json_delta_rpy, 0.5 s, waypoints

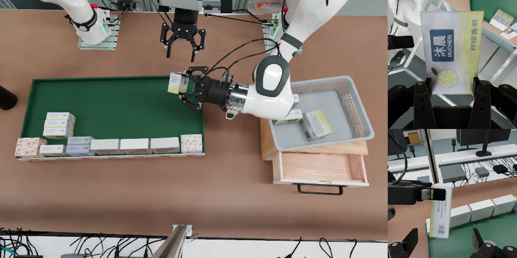R 420 -10 418, 79 -15 -60, -22 -97 -5, 81. L 510 -20 420, -27 -96 -9, 82 -18 -55, 54. Camera 880 48 1071, -32 -1 -95, -2 100 0

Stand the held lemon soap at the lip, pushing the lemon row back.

{"right": {"position": {"x": 52.5, "y": 5.0, "z": -21.2}, "rotation": {"roll": 0.0, "pitch": -1.7, "yaw": 0.5}}, "left": {"position": {"x": 9.5, "y": 1.2, "z": 1.7}, "rotation": {"roll": -1.1, "pitch": 2.1, "yaw": 3.5}, "grip": 0.16}}
